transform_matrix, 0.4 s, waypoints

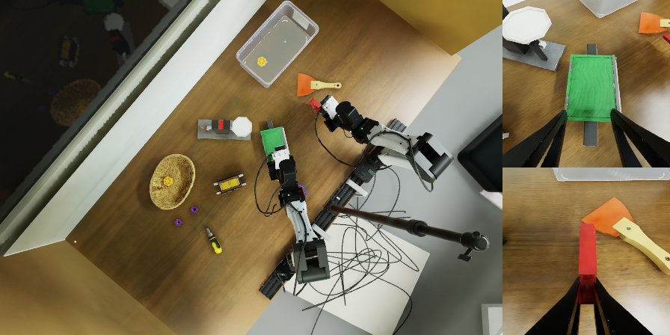R 284 -264 47, 66 -4 -75, -6 -100 0, 16. L 311 0 83, 57 -39 -72, -57 -82 0, 55. Camera 314 157 1424, 4 -5 -100, -77 -64 0
right matrix: 0.747 -0.057 0.662 0.284 -0.044 -0.998 -0.037 -0.264 0.663 -0.002 -0.749 0.047; gripper: 0.016
left matrix: 0.591 -0.571 0.570 0.311 -0.414 -0.821 -0.393 0.000 0.692 -0.004 -0.722 0.083; gripper: 0.055

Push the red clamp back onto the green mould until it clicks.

right matrix: 0.737 0.006 0.676 0.285 0.004 -1.000 0.004 -0.258 0.676 0.000 -0.737 0.067; gripper: 0.000
left matrix: 0.562 -0.602 0.566 0.291 -0.421 -0.798 -0.431 0.008 0.712 0.004 -0.702 0.067; gripper: 0.056
